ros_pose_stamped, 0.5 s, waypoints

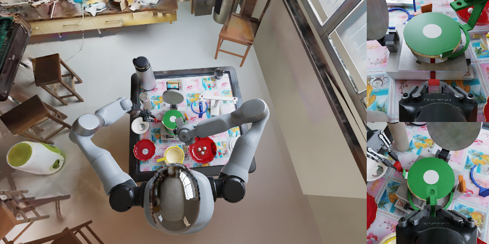R 399 -15 199, 42 15 -90, 33 -94 0, 9. L 509 151 104, -7 -55 -83, -99 11 0, 24. Camera 19 -27 1361, 34 -2 -94, -8 -100 0
right_pose: {position: {x: 0.3992, y: -0.0150, z: 0.1988}, orientation: {x: -0.960, y: -0.162, z: -0.225, w: 0.038}}
right_gripper: {position: 0.0089}
left_pose: {position: {x: 0.5086, y: 0.1514, z: 0.1038}, orientation: {x: 0.637, y: -0.714, z: 0.192, w: 0.218}}
left_gripper: {position: 0.0240}

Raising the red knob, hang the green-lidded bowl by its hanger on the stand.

right_pose: {position: {x: 0.4376, y: -0.0023, z: 0.1986}, orientation: {x: -0.960, y: -0.160, z: -0.225, w: 0.038}}
right_gripper: {position: 0.0000}
left_pose: {position: {x: 0.5085, y: 0.1514, z: 0.1036}, orientation: {x: 0.638, y: -0.713, z: 0.192, w: 0.218}}
left_gripper: {position: 0.0000}
